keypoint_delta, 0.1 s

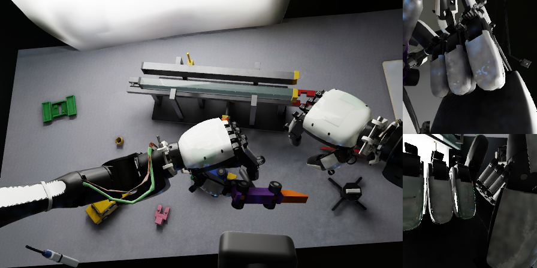R 127 661 160, -70 56 -44, 59 10 -80, 29, tips 48 100 69, 50 47 74, 23 76 8, 36 74 -7, 49 74 -22. L 19 645 98, 72 29 -63, 69 -34 64, 10, tips 27 -96 61, 26 -59 64, 13 -81 2, 28 -79 -10, 44 -78 -23. Camera 852, -10 95 29, 99 11 0

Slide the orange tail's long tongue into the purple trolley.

R500500500496500505504501495t500499500i500501500 L509487490487530501499526516t500500500i500500500r500500500
